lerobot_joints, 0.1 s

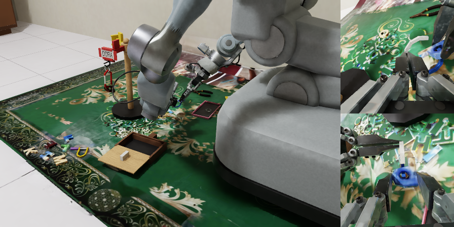R joints -60 47 -26 94 63 -16 7, 332 -56 82, 40 54 -74, 38 -83 -41, 35. L joints 43 -55 47 -67 -8 -27 2, 373 -31 90, 39 -84 -37, -90 -27 -33, 3. Camera -365 993 696, 51 -71 -48, -81 -58 -1
{"right_j1.pos": -59.7, "right_j2.pos": 46.6, "right_j3.pos": -26.4, "right_j4.pos": 93.8, "right_j5.pos": 62.5, "right_j6.pos": -16.1, "right_j7.pos": 6.5, "right_grip.pos": 34, "left_j1.pos": 43.5, "left_j2.pos": -55.4, "left_j3.pos": 46.7, "left_j4.pos": -66.8, "left_j5.pos": -8.4, "left_j6.pos": -27.3, "left_j7.pos": 2.2, "left_grip.pos": 3}

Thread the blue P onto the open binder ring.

{"right_j1.pos": -60.5, "right_j2.pos": 47.5, "right_j3.pos": -26.9, "right_j4.pos": 92.5, "right_j5.pos": 61.7, "right_j6.pos": -14.2, "right_j7.pos": 6.4, "right_grip.pos": 48, "left_j1.pos": 43.5, "left_j2.pos": -55.4, "left_j3.pos": 46.7, "left_j4.pos": -66.8, "left_j5.pos": -8.4, "left_j6.pos": -27.3, "left_j7.pos": 2.2, "left_grip.pos": 0}
